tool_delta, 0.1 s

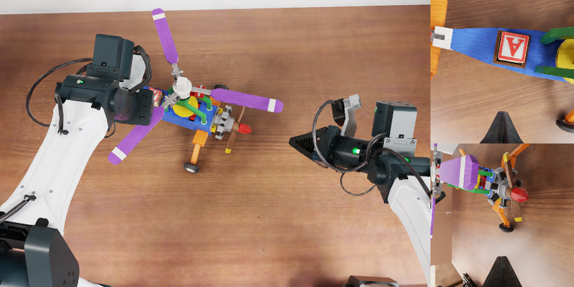R 153 731 282, -77 49 40, 54 84 1, 0. L -166 736 359, 5 92 38, 99 0 -15, 0. Camera 904, -1 93 36, 100 1 0

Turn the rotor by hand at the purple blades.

R500500500500500500500 L482525476497505507500
